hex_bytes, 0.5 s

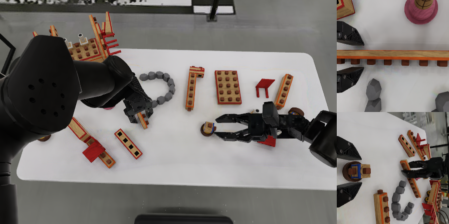R 180 682 227, -84 52 18, 21 0 98, 45. L -106 728 284, 0 100 0, 89 0 45, 44. Camera 740, 0 92 39, 100 0 0

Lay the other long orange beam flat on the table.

81E80B7F48008008008E08008027DD7FC8017FDFFF
